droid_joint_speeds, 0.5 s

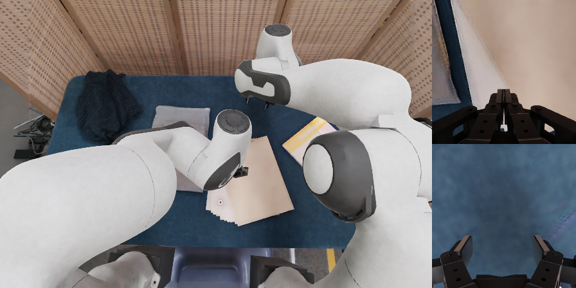R joints -2 39 14 -97 -10 130 -10, 644 -131 66, -8 1 -100, -31 -95 2, 64. L joints -18 4 -20 -145 -5 143 -73, 333 -32 105, -12 0 -99, -11 -99 2, 2. Camera 154 -17 858, 36 4 -93, 9 -100 -1

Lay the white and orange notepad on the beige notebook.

[-0.15, -0.06, -0.05, -0.08, 0.07, 0.00, -0.05, 0.32, -0.08, 0.19, -0.01, 0.22, 0.19, 0.04, 0.01, 1.00]
